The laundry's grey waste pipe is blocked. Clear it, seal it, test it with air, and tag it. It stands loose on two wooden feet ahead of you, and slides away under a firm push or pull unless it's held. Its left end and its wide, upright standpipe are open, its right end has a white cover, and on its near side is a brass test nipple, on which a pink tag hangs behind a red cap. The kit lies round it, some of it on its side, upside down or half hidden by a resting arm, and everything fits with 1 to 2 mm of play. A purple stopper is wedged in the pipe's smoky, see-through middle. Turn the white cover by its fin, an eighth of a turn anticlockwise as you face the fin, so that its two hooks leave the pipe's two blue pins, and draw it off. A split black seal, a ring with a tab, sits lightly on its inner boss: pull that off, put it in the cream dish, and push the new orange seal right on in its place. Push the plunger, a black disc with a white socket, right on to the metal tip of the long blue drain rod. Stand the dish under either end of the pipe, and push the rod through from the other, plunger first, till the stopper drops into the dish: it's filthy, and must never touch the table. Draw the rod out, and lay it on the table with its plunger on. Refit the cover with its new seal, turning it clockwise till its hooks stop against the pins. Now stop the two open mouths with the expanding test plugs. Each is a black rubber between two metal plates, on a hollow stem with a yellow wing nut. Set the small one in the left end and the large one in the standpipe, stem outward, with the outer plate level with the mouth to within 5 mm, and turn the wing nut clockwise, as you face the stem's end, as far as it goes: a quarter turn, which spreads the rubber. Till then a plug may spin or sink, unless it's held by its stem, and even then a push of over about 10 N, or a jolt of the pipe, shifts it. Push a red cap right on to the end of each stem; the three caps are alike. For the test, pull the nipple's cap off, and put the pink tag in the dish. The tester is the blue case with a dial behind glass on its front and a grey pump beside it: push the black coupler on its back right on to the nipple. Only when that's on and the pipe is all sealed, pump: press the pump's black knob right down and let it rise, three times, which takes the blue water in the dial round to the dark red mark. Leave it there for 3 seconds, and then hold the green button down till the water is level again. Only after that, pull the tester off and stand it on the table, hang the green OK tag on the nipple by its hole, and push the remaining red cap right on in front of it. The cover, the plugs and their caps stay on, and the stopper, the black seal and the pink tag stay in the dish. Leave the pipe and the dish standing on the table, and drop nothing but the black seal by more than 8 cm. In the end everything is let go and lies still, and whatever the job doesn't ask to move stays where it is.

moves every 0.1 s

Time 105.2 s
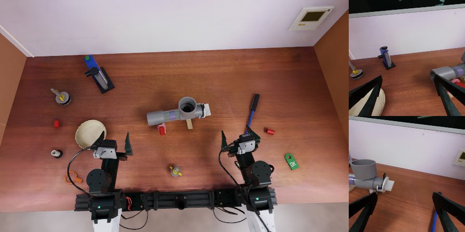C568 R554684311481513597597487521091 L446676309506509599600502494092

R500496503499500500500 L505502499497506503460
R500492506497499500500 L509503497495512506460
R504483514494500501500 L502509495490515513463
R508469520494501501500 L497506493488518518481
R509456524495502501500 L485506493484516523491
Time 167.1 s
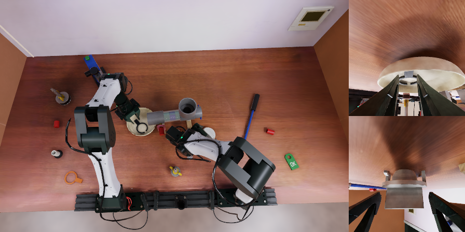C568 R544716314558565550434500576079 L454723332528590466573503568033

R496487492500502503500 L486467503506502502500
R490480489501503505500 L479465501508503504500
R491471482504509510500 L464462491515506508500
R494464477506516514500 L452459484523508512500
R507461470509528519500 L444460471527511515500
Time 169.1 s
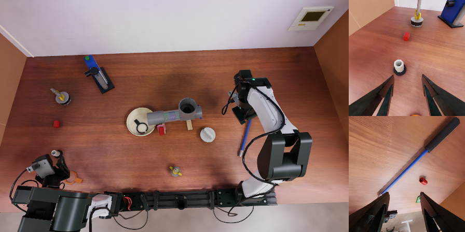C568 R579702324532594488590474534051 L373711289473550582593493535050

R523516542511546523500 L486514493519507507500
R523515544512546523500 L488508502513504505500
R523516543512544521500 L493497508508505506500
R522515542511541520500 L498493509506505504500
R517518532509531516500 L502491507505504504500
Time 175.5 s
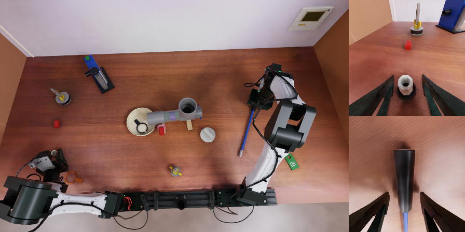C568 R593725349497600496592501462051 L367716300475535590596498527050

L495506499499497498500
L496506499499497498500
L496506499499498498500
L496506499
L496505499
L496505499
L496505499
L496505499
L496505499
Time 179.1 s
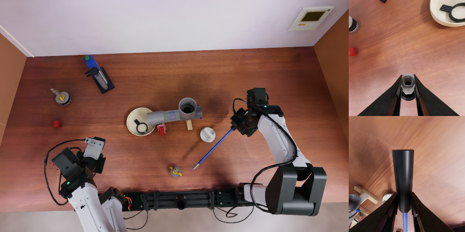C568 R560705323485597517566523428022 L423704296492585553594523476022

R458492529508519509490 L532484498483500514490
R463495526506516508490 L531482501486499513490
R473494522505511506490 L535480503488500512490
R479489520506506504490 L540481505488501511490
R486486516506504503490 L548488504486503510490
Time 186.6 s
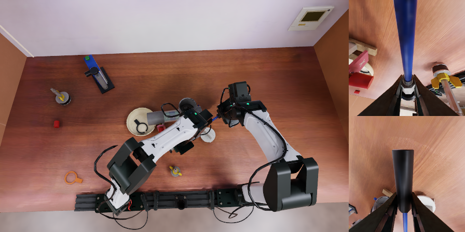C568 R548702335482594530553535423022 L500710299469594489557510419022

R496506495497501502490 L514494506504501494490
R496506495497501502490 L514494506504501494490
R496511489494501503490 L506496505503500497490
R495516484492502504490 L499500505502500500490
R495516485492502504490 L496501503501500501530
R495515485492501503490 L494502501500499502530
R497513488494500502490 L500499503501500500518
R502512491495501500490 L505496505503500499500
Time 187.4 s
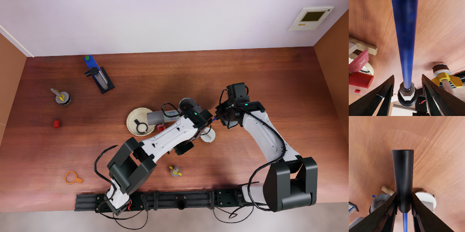C568 R546703333479594528551535421022 L500710299469594490557510419050

R504512491495501500490 L509483505503501497500
R504511492496500500490 L510472503502501496500
R504511492496500499490 L506468504501504492500
R504511492496500499490 L503468506502507487500
R506501498499500499490 L499465509504513476500
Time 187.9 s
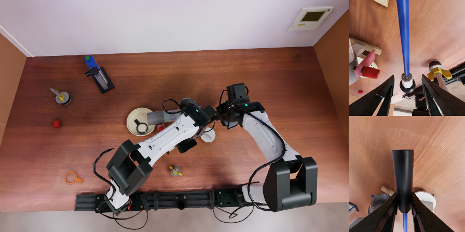C568 R546703333479594528550535421022 L504702301475597492555507417050

R507492503502500500490 L497459513508517464500
R518488503 L492459513510519458500
R528484502502501500490 L489464508510521457500
R546480503500504500490 L491468505510523456500
R557477505499505499490 L493468504510524455500
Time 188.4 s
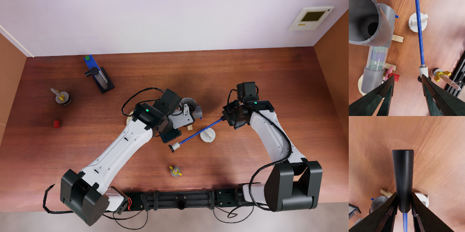C568 R555701332479595525545532417022 L502685311532594510542496409050

R565473506500506499490 L496472507510523456500
R567471506501506499490 L500476510511521456500
R568473505500506500490 L507490518510519458540
R568476504499506500490 L513500524509517460540
R568479504498506500490 L518514528506514466521
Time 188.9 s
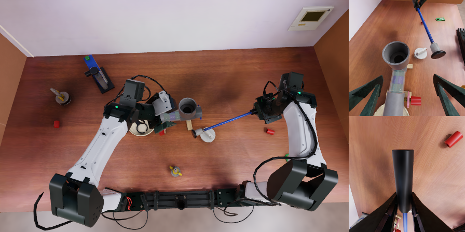C568 R583688334483595527531531410022 L503677326577562517523497403089

R569478503498506500490 L517529527501511473500
R569479503498507500490 L516529517499508482500
R568480503498508500490 L515525509498505489500
R551499506497508501490 L511515499498503494500
R536517510496508501490 L507510494498503496500
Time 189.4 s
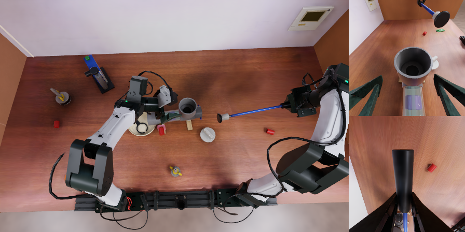C568 R608680336487595527517529406022 L509685337588546514516499401091

R514539515495507501490 L505508490498503497500
R503550523496507500490 L502508490498502498500
R491559524496506500490 L500508490497501499500
R484567521493505502490 L500508491497501499500
R482562513493504502490 L500507491
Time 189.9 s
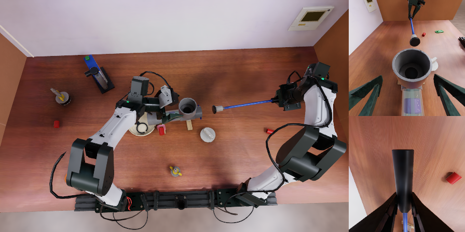C568 R606696350490595531513532406022 L510685336588545513516498401091

R482553506493504502490 L499507491
R483536497493503501490 L499507491
R486524494494501501490 L500507491
R492518491495501500490 L499507492
R498514491496501500490 L499507492
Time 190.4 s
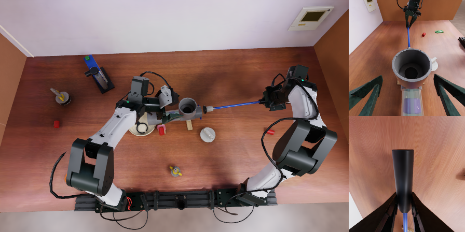C568 R599705352488595528513530405022 L510685336588545513516498401091

R502511491496502499490 L499507492
R504509492497501499490 L499507492
R504509493497501499490 L499507492
R503508493497501499490 L500505493
R504508493497501499490 L500502496
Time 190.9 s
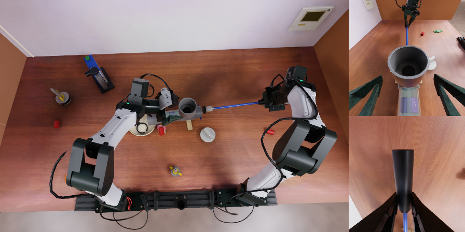C568 R599706352488595528512529405022 L510687335589545512515496401091

R504508493497501499490 L500500498
R504508493497500499490
R504508493497500499490
R504508493497500499490
R504508493497500499490
R504508493497500499490
R503508493497500499490
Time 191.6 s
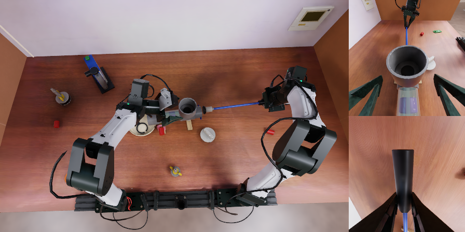C568 R599706351488596527511528405022 L510687334589545512515496401091

R503506495
R503504497
R503503497
R503503498
R502503498
R502503498
R502503498
R502503498
R502503498
R502503498
R502503498
R501503498
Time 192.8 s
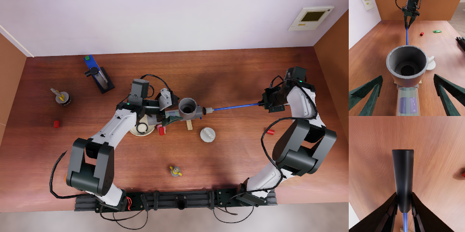C568 R599707350489596526512527404022 L510687334589545512515496401091

R500503499
R500503499
R500502499
R500502499
R500502499 L504496504
R500502499 L509493508502499500500
R500502499 L517496510
R500502499 L523501511
R500502499 L523506511
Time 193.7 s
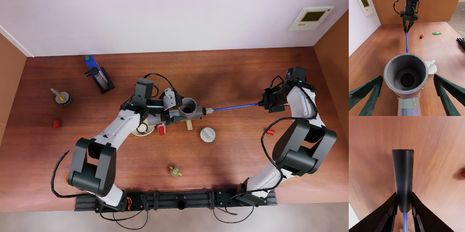C568 R599707350489596526512527404022 L516685334590542511512500401091

R500502499 L520511512498497501500
L514510513499497501500
L510508511499497502500
L505506510498497502476
L504505510499497502476
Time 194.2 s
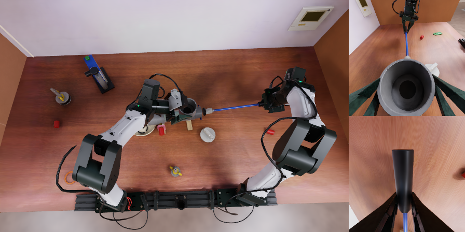C568 R599708350489596525512527404022 L520687335590542511512500401077

L503504510499497502487
L503505509498498502493
L503505509499498502493
L503504509499498502493
L503505509
L503505509
L500513506497497503490
L498521503494496505490
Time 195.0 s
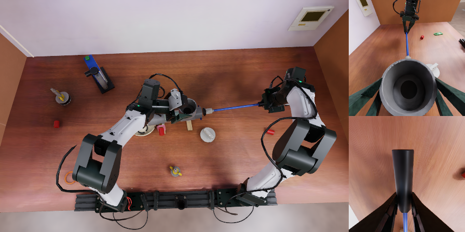C568 R599708350489596525512527404022 L520687335590542512513500401074

L498522503494496505490
L496528503493496507490
L495533502492495508490
L494536502492494509490
L494536502492494509490
L493539501491494510490
L492542501490494510490
L492545501490493511490
L491547501490493511490
L491548501489493512490
L491550499488493512490
L491550500489493512490
L491550500489493512490
L491550500489493512490
L491550500489493512490
L491550500489493512490
L491550500489493512490
L491550500489493512490
L491550500489493512490
L491550500489493512490
R499500500 L491550500489493512490
R498500499500501500490 L491550500489493512490
R495500498 L491550500489493512490
R492500498500502500490 L491550500489493512490
R490498499 L491550500489493512490
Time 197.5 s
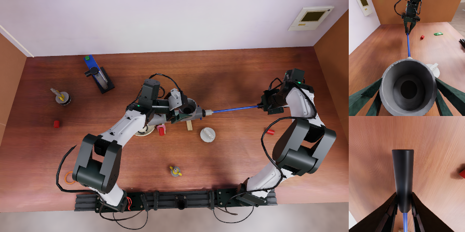C568 R598710348488597523511524404022 L520687335590542512513500401074

R489494501502502499490 L491550500489493512490
R486491503503501499490 L491550500489493512490
R486488504504501499490 L491550500489493512490
R487487505504501499490 L491550500489493512490
R485485505505500500490 L491550500489493512490
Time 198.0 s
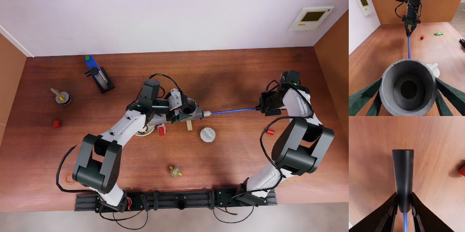C568 R597712347491597521510521403022 L520687335590542512513500401074

R482484505505500500490 L491550500489493512490
R480484505505499501490 L491550500489493512490
R478485505505499501490 L491550500489493512490
R477486505505498502490 L491550500489493512490
R477487505504498503490 L491550500489493512490
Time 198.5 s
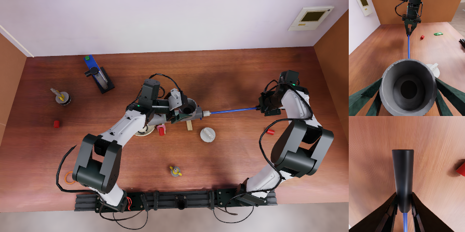C568 R597711347494597522509522403022 L520687335590542512513500401074

R477488505504497504490 L491550500489493512490
R477489506504497504490 L491550500489493512490
R477489506504497505490 L491550500489493512490
R477489506504497505490 L491550500489493512490
R477489506504497505490 L491550500489493512490
R477489506504497505490 L491550500489493512490
R477489506504497505490 L491550500489493512490
R478490505504497505490 L491550500489493512490
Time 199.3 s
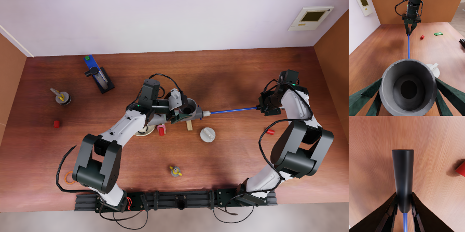C568 R597711347495597522509522403022 L520687335590542512513500401074

R478491505504497505490 L491550500489493512490
R478491505504497505490 L491550500489493512490
R478492505504497506490 L491550500489493512490
R478492505503497506490 L491550500489493512490
R478492505503497506490 L491550500489493512490
R480493505503497505490 L491550500489493512490
R483493505503497505490 L491550500489493512490
R488494504503497504490 L491550500489493512490
R493495504502498503490 L491550500489493512490
R498496504502498502490 L491550500489493512490
R503497504501498501490 L491550500489493512490
R507497504 L491550500489493512490
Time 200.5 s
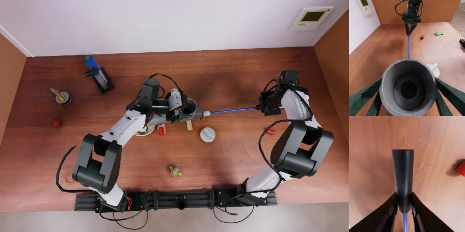C568 R597710347496597522510523403022 L520687335590542512513500401074

R511497505 L491550500489493512490
R512495509503498503490 L491550500489493512490
R512492512504497504490 L491550500489493512490
R510488514505498503490 L491550500489493512490
R507487514505499502490 L491550500489493512490
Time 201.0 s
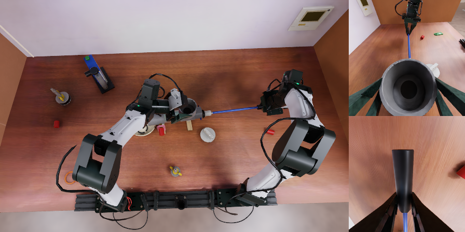C568 R598710348490597523511524403022 L520687335590542512513500401074

R502489511504499500490 L491550500489493512490
R500492508 L491550500489493512490
R501494506 L491550500489493512490
R501494505 L491550500489493512490
R501494504 L491550500489493512490
R501494504 L491550499489493512490
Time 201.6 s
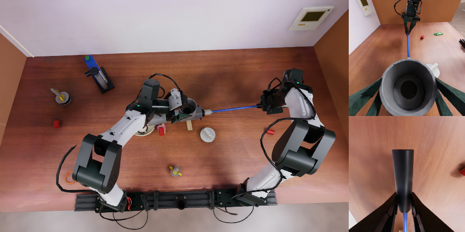C568 R597709349489597524511525404022 L520687335590542512513500401074

R502494504 L491550500489493512490
R502494504 L491550500489493512490
R502494504 L491550500489493512490
R502494504 L491550500489493512490
R502494504 L491550500489493512490
R502494504 L491550500489493512490
R502494504 L491550500489493512490
R502494504 L491550500489493512490
R502494504 L491550500489493512490
R502496503 L491550500489493512490
R501497501 L491550500489493512490
L491550500489493512490
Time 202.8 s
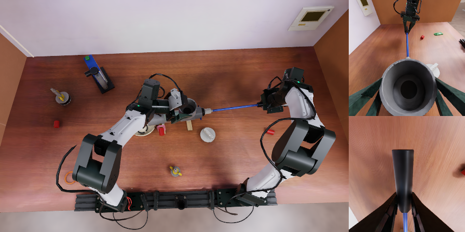C568 R598708349490596525511526404022 L520687335590542512513500401074

L491550500489493512490
L491550500489493512490
L491550500489493512490
L491550500489493512490
L491550500489493512490
R503498500 L491550500489493512490
R505498500500500499490 L491550500489493512490
R505498501 L491550500489493512490
R505498501500501498490 L491550500489493512490
R501500500 L491550500489493512490
R498501499500500499490 L491550500489493512490
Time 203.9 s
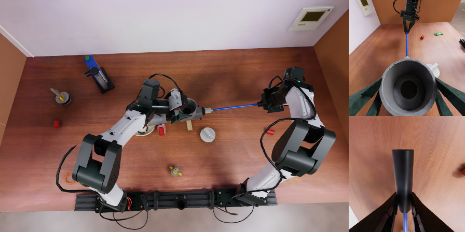C568 R598707350490596525511526404022 L520687335590542512513500401074

R497500499 L491550500489493512490
R498501498 L491550500489493512490
R499501498 L491550500489493512490
R500501497 L491550500489493512490
R500501497 L491550500489493512490
R500501497 L491550500489493512490
R500501497 L491550500489493512490
R500500497 L491550500489493512490
R500501497 L491550500489493512490
R500502497 L491550500489493512490
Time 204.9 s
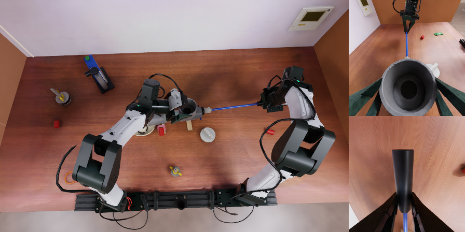C568 R597707350491596525511526404022 L520687335590542512513500401074

R500503497 L491550500489493512490
R500503497 L491550500489493512490
R500503497 L491550500489493512490
R500503497 L491550500489493512490
R500503497 L491550500489493512490
R500502497 L491550500489493512490
R500501498 L491550500489493512490
L491550500489493512490
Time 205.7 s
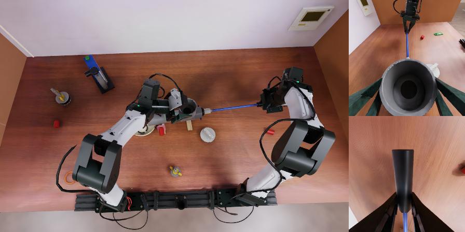C568 R597707349491596525511526404022 L520687335590542512513500401074

L491550500489493512490
L491550500489493512490
L491550500489493512490
R502501500 L491550500489493512490
R504500501 L491550500489493512490
R506500501 L491550500489493512490
R507500501 L491550500489493512490
R504500501 L491550500489493512490
R500500501 L491550500489493512490
R499500501 L491550500489493512490
R499500500 L491550500489493512490
L491550500489493512490
L491550500489493512490
L491550500489493512490
L491550500489493512490
L491550500489493512490
L491550500489493512490
L491550500489493512490
L491550500489493512490
L491550500489493512490
R498500500 L491550500489493512490
R495500499499501500490 L491550500489493512490
R492500499 L491550500489493512490
R490500499 L491550500489493512490
R490501498 L491550500489493512490
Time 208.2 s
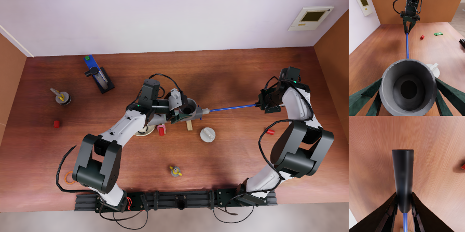C568 R595707349491597524511525404022 L520687335590542512513500401074

R491500498 L491550500489493512490
R492500499 L491550500489493512490
R492500499 L491550500489493512490
R493500499 L491550500489493512490
R495500499 L491550500489493512490
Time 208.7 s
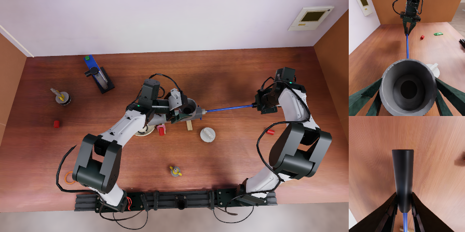C568 R591707348491597524511525404022 L520687335590542512513500401074

R496500500 L491550500489493512490
R498501500 L491550500489493512490
L491550500489493512490
L491550500489493512490
L491550500489493512490
L491550500489493512490
L491550500489493512490
L491550500489493512490
L491550500489493512490
R496500500 L491550500489493512490
R493501499 L491550500489493512490
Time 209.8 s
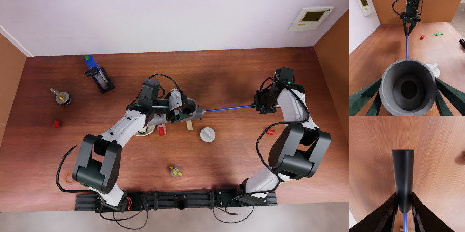C568 R590708348491597524511525404022 L520687335590542512513500401074

R485501498501501501490 L491550500489493512490
R479501497 L491550500489493512490
R475501496 L491550500489493512490
R474501496500501501490 L491550500489493512490
R475502496 L491550500489493512490
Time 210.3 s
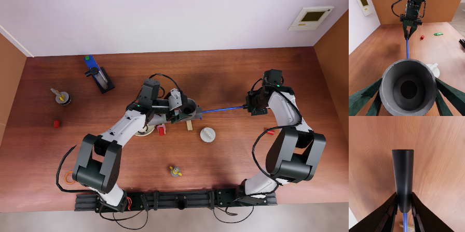C568 R580708347490596525511526404022 L520687335590542512513500401074

R477502496 L491550500489493512490
R478501497 L491550500489493512490
R480501497 L491550500489493512490
R480500497 L491550500489493512490
R480500496 L491550500489493512490
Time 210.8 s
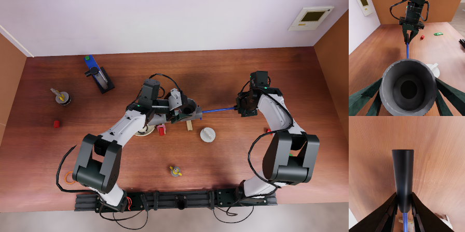C568 R570708346490596525511526404022 L520687335590542512513500401074

R480500496 L491550500489493512490
R480500497 L491550500489493512490
R479501497 L491550500489493512490
R474503496 L491550500489493512490
R470505495498501503490 L491550500489493512490
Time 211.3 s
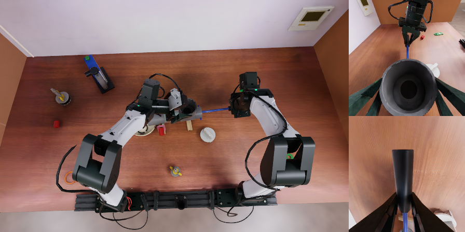C568 R563707345494596526511527404022 L520687335590542512513500401074

R470505495498501504490 L491550499489493512490
R470504496499501504490 L491550499489493512490
R469503496499501503490 L491550499489493512490
R466504495498500504490 L491550499489493512490
R471503496498501503490 L491550499489493512490
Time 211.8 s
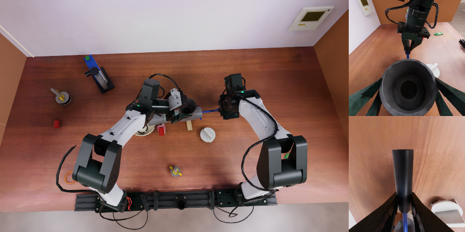C568 R552708344492596526512527404022 L520687335590542512513500401074

R477503497499502502490 L491550499489493512490
R478503497 L491550500489493512490
R485503498 L491550499489493512490
R488503499499501501490 L491550499489493512490
R489503499 L491550500489493512490
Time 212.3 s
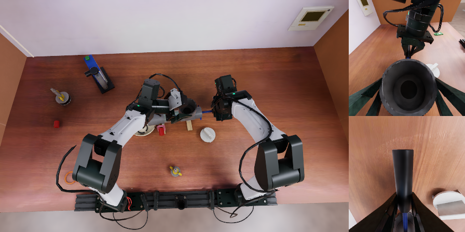C568 R545708342492596526511527404022 L520687335590542512513500401074

R490503499 L491550499489493512490
R490503500 L491550499489493512490
R490503500 L491550499489493512490
R490503500 L491550499489493512490
R490503500498500502490 L491550499489493512490
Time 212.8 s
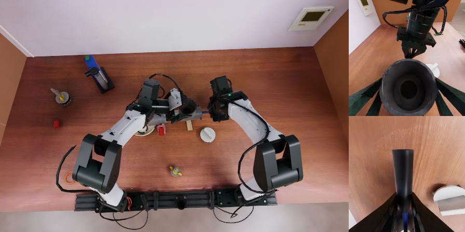C568 R542708342492596526511527404022 L520687335590542512513500401074

R490503501 L491550500489493512490
R491503501 L491550499489493512490
R491503502499499501490 L491550499489493512490
R491503502 L491550499489493512490
R493503502 L491550499489493512490
